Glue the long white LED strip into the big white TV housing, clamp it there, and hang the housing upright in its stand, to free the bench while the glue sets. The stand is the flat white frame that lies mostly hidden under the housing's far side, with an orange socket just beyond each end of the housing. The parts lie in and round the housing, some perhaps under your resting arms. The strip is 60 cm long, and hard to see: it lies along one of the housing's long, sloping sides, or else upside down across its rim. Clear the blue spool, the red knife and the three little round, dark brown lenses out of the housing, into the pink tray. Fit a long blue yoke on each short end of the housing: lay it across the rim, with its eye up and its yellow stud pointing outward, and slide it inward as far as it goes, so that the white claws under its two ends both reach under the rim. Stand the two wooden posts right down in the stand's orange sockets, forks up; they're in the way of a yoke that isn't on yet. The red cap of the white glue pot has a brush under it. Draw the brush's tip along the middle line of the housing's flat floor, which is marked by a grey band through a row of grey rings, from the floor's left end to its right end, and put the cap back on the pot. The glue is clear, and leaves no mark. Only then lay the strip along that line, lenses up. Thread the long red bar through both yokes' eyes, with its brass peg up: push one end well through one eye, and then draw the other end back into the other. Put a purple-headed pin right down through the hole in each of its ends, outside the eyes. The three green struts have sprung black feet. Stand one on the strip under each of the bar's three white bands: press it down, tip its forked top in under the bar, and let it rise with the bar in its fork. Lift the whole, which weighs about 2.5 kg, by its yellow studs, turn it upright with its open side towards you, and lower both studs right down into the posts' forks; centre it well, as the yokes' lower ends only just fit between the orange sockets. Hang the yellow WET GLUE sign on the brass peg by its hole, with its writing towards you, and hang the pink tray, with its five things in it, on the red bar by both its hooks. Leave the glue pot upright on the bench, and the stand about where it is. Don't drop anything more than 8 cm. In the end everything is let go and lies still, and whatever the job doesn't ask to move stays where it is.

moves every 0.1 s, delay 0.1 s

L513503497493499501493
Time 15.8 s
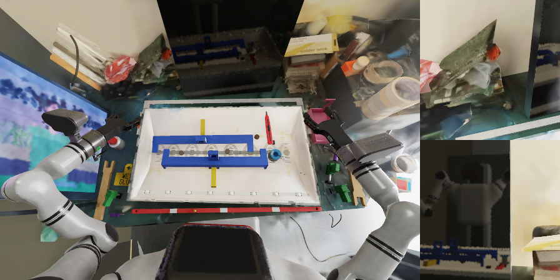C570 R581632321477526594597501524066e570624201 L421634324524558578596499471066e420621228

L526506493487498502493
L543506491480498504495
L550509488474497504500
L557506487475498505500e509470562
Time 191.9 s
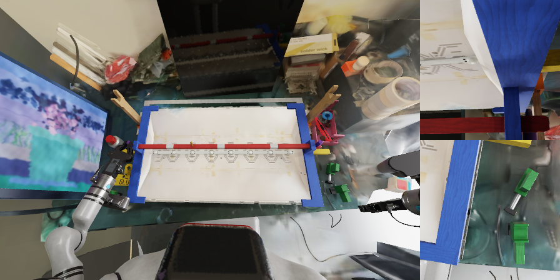C570 R614652246502600492598500518035e618570201 L413651305519531593402499520013e421613181

hold
hold
hold
R499511507 L500500500500500500514
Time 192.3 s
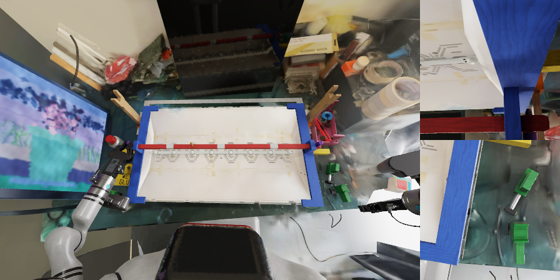C570 R614652246502600492598500518035e618571202 L413651305519531593402499520013e420613181

R498523514 L500500500500500500510
R495531520 L500500500500500500508
R495534521
R495532515500501501500 L498488492
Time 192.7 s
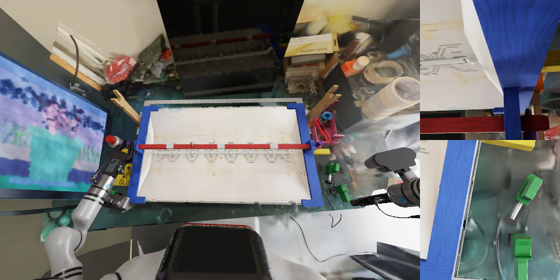C570 R613663252502600492598499517035e617577206 L413651305519531593402499520022e420612179

R496529508 L497477484
R498525502 L496476482
R498521500 L496480483
R499512499500500501464 L497489490
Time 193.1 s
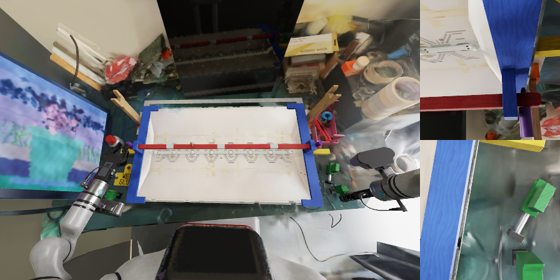C570 R613673254502600492599499517035e616583209 L412642299519531593402499520022e420608175

R499504499500500501464 L499497497
R499501499500500500477 L501500500
R499500500500500500489
R499501500500500500489
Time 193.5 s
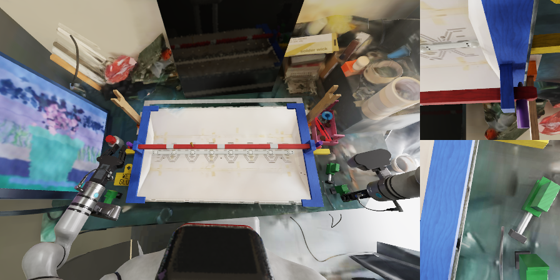C570 R613674254502600492598500517012e615584209 L412642298519531593402499520022e419607173

R499501500500501500489
hold
R498485500 L496502493493501502514
R498470500 L493505486485501504514
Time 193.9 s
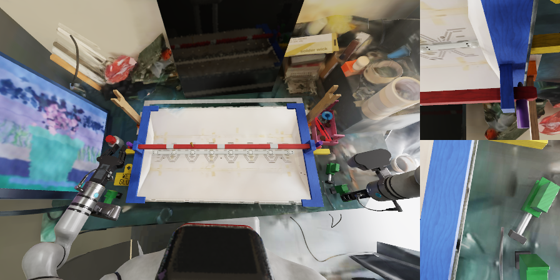C570 R612672254501600492599500517012e616582209 L412642298519534592402501520027e415602173

R493456504 L486508478478503509510
R487449506500501500490 L484511473473504510500
R475455513501501500490 L479511471469506512500
R468465516501502500490 L479511470468507513500
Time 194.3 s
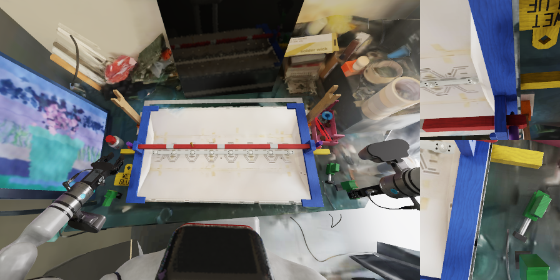C570 R606654257501600493599500514012e617575214 L406646288517567572402502522036e396583176

R452480524503502500490 L480509469467507512500e457451548
R443491529503504500490 L482509468467506512500
R435498531503503501490e483518555 L482507469468504512500
R435498533504502501490e476518558 L483507469468504511500
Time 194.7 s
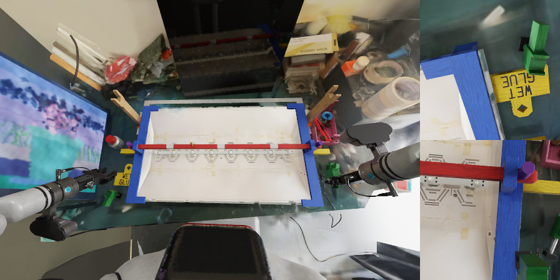C570 R586649267501600496600499505012e614576229 L399652273509594532404500528036e381565196

R434500532504502501490 L484504476472504509500
R436500531503502501490 L487502483477504508500
R444504527503502501490 L492502489484503506500
R452508523503502500490 L495501493489502504500
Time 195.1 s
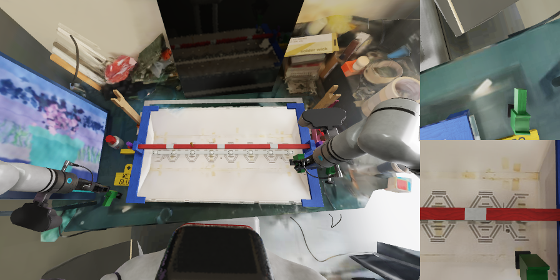C570 R562650279500600501600500500012e603581248 L393654263498600497405499532036e377560216

R466511515 L499501497494501501500
R476512511501500501490
R489508504
R495503501
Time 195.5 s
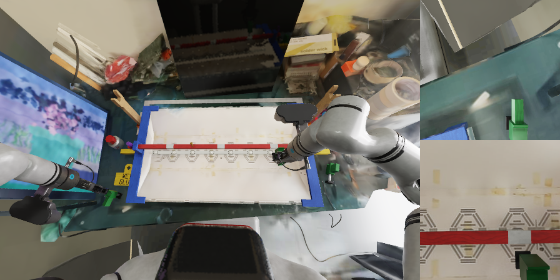C570 R552654284500600503600500498012e595584256 L393654262497600492405500533036e378561221

hold
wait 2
R499511502506500499490
R499521504512501499490
R498526503515500500490
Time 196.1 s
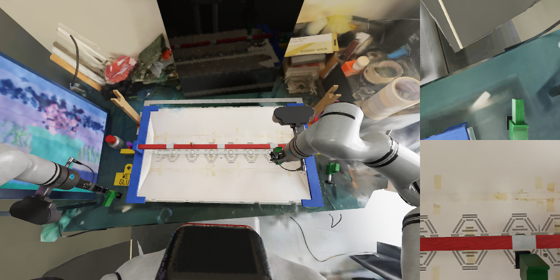C570 R552656285501600509600499498012e595586254 L393654262497600492405500533036e378561222

R498527504516500500490
R498523503512500501490
R498519504508500501490
R500516505504500500490
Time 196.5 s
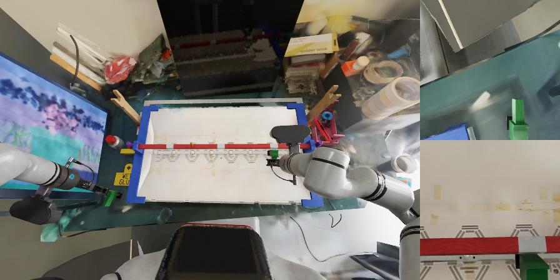C570 R551666287501596528600499498012e598595246 L393654262497600492405500533036e378561222

R499515504
R500514505
R500514505
R500509503
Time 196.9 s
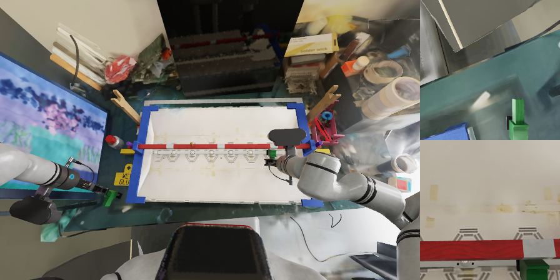C570 R551672289501595530600499498012e598598243 L393654262497600492405500533036e378561222

R500503501
hold
hold
R500499501493500500490
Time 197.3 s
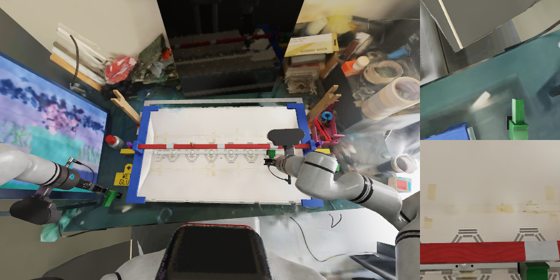C570 R551673290501595530600499498012e597597245 L393654262497600492405500533036e378561222

R500496502485500500490
R500494503482501501490
R500494504482501501490
R500495504483500500490
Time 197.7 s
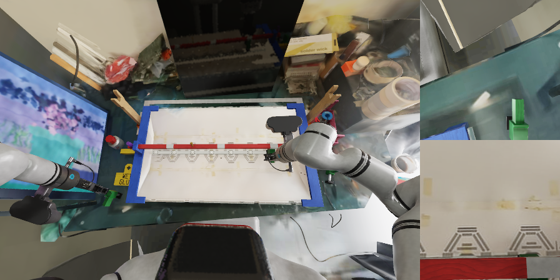C570 R551672291500600507600500498012e592593253 L393654262497600492405500533036e378561222

R500495503483500500490
R499491502490501500490
R499488500497501499490
R499492499
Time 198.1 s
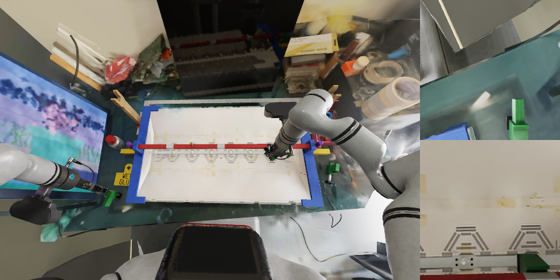C570 R551669292500600493600499497012e587588260 L393654262497600492405500533036e378561222

R500497499
hold
hold
R500499499500500501519 L499500499500493501500
R500499499500500501519 L499500498501486501500
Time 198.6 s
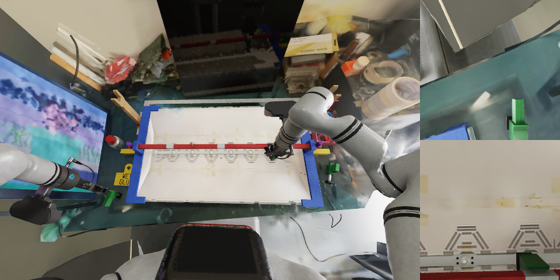C570 R551668292500600493600499498012e587588260 L393654262497600492405500531036e378561221

R500500499500500500516 L498501496501478502500
L497501495501472503500
R499486501 L497500495501470503500
R500472502 L497500495501470503500
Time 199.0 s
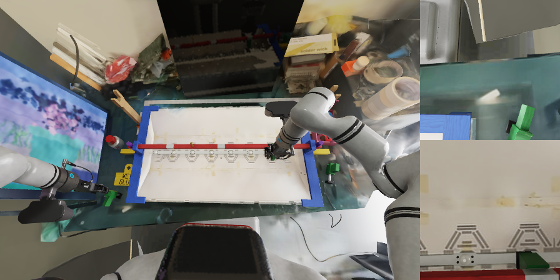C570 R551667292500600493600500497029e588587260 L393655261497600491400497496036e378561220

R506466500501501500510 L497500494501470503500
R514467495501502500511 L498500494501469503500
R530475484501505499507 L497500494501469503500e499505491
R543482475501507499500 L497500495502470502500e500506491
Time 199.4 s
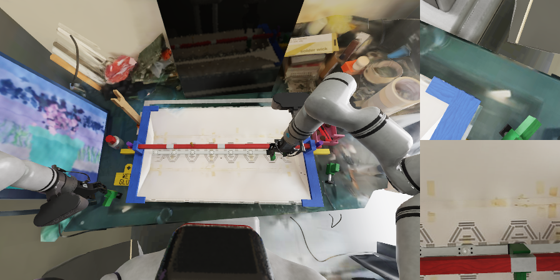C570 R554655290499600494600500495039e592582259 L392655258497600491413493451036e377561218

R554490467501509499500 L498502493501469502500
R558494465502510499500 L498502493501469503500
R561499462501511499500 L498501495501470503500
R561502463501511499500 L497501494501470502500
